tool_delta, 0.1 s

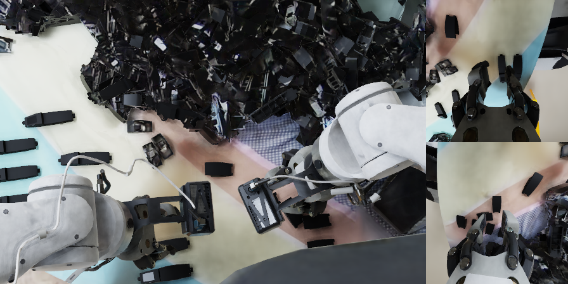R 104 945 161, -39 90 -17, -41 0 91, 33. L -69 942 102, 42 91 5, 12 -1 -99, 31. Camera 990, 0 97 25, 100 0 0

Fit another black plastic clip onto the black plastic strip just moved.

R512504516500500501501 L482470481501500500501
